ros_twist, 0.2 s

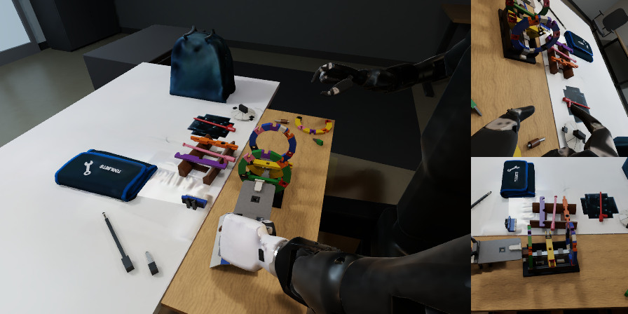R 361 -260 180, 58 67 -45, 71 -16 68, 41, tips 9 87 177, 9 147 190, -6 89 119, -24 94 123, -44 99 121. L 418 256 104, 9 -77 -63, 99 11 1, 29, tips -14 100 176, -12 153 179, 3 103 116, 23 104 115, 41 111 118. Camera 312 608 570, 28 -72 -63, -93 -36 0

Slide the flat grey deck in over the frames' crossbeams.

right_twist: {linear: {x: 0.000, y: 0.000, z: 0.000}, angular: {x: 0.00, y: 0.00, z: 0.00}}
right_gripper: {position: 0.044}
right_thumb: {thumb_x: 0.000, thumb_y: 0.000, thumb_z: 0.000}
right_index: {index_x: 0.000, index_y: 0.000, index_z: 0.000}
right_middle: {middle_x: 0.000, middle_y: 0.000, middle_z: 0.000}
right_ring: {ring_x: 0.000, ring_y: 0.000, ring_z: 0.000}
right_little: {little_x: 0.000, little_y: 0.000, little_z: 0.000}
left_twist: {linear: {x: -0.009, y: -0.005, z: -0.023}, angular: {x: 0.00, y: 0.00, z: 0.00}}
left_gripper: {position: 0.000}
left_thumb: {thumb_x: 0.000, thumb_y: 0.000, thumb_z: 0.000}
left_index: {index_x: 0.000, index_y: 0.000, index_z: 0.000}
left_middle: {middle_x: 0.000, middle_y: 0.000, middle_z: 0.000}
left_ring: {ring_x: 0.000, ring_y: 0.000, ring_z: 0.000}
left_little: {little_x: 0.000, little_y: 0.000, little_z: 0.000}
